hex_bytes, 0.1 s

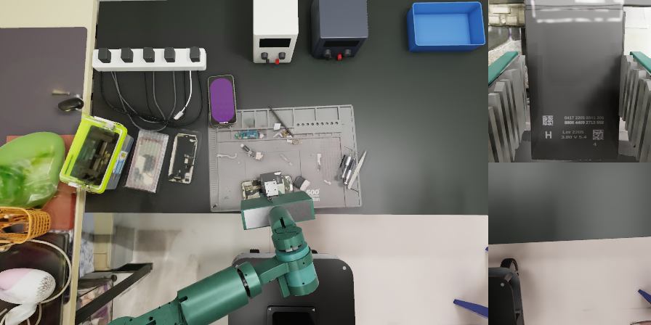R 598 536 10, 1 97 22, 100 1 -6, 80. L 47 771 11, -3 97 23, 99 0 15, 37. Camera 814, -3 99 13, 100 3 0

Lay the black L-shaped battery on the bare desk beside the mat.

8008008008008008000007EE82D7FE7DE7F98ADABE
